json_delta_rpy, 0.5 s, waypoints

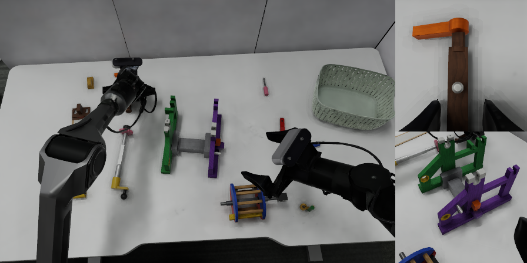R 264 -118 207, 50 69 -52, 81 -59 -1, 99. L 558 213 17, 48 20 -86, 6 -98 -20, 32. Camera 14 11 861, 43 0 -90, -4 -100 -2

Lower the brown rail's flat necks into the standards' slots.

{"right": {"position": {"x": -0.2, "y": 0.2, "z": 0.0}, "grip": 1.00}, "left": {"position": {"x": 2.4, "y": 0.0, "z": 0.2}, "rotation": {"roll": 0.1, "pitch": -0.6, "yaw": -0.7}, "grip": 0.00}}
